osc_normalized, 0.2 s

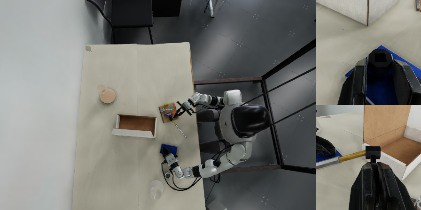R 290 -99 112, 82 57 -9, 58 -82 6, 6. L 376 95 20, 38 -85 -36, -91 -41 1, 24. Camera 417 89 1143, -2 -25 -97, -100 10 0

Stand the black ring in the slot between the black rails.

[-0.002, -0.015, -0.012, -0.010, 0.010, -0.071, 1.00, 0.000, 0.000, 0.000, 0.000, 0.000, 0.000, 0.82]
